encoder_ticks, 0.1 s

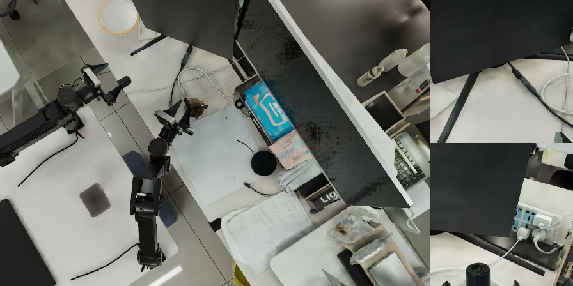R joints 52 131 62 78 25 -16, 401 96 131, 89 45 9, 43 -88 22, 35. L joints 0 2 1 -4 -6 1, 246 324 152, 99 11 -12, 10 -99 -2, 88. Camera 340 -213 1463, 6 10 -99, 84 -55 -1
2639,3544,2751,2932,2332,1861,35,2045,2068,2059,2001,1978,2060,88

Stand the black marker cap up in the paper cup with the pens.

2664,3455,2665,2937,2357,1856,57,2045,2068,2059,2001,1978,2060,88
